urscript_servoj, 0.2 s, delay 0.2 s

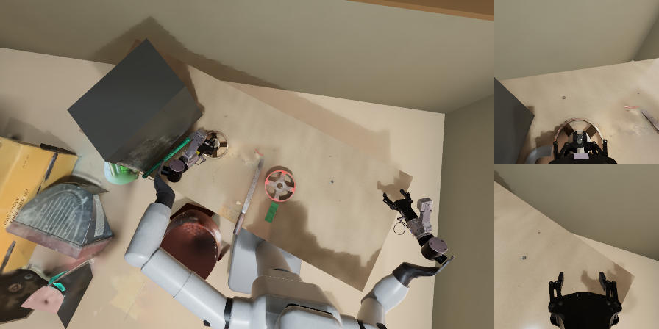R joints -1 29 34 -97 -9 40 66, 465 -442 139, 76 29 -58, 37 -93 3, 71. L joints 78 120 -38 -69 -95 1 -24, 581 400 111, 67 -36 -65, -48 -88 0, 11. Camera 367 196 1224, 12 2 -99, 15 -99 0
servoj([-0.0152, 0.5117, 0.5848, -1.6991, -0.1519, 0.7020, 1.1525]) # right
rq_move(0) # right
servoj([1.3538, 2.0917, -0.6597, -1.2061, -1.6639, 0.0247, -0.4140]) # left
rq_move(216) # left

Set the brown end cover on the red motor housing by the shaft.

servoj([1.1246, 2.0109, -0.6482, -1.3258, -1.5613, 0.1729, -0.4919]) # left
rq_move(255) # left
